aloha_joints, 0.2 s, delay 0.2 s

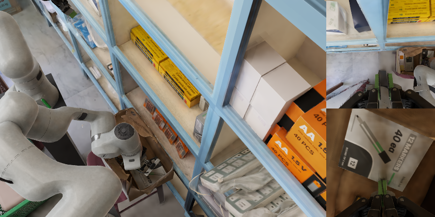R joints -66 -78 144 -130 121 143 44, 245 -61 -352, 8 -5 -100, -91 -41 -5, 0. L joints 0 -88 -3 -166 -1 99 -6, 225 302 262, 37 4 -93, 11 -99 0, 17. Camera 98 -555 1050, 24 43 -87, 87 -49 0
[0.004, -1.531, -0.049, -2.889, -0.011, 1.727, -0.100, 0.19, -1.147, -1.359, 2.520, -2.261, 2.104, 2.491, 0.765, 0.00]

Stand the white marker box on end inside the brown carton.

[0.004, -1.531, -0.049, -2.889, -0.011, 1.727, -0.100, 0.19, -1.156, -1.394, 2.527, -2.227, 2.123, 2.497, 0.762, 0.01]
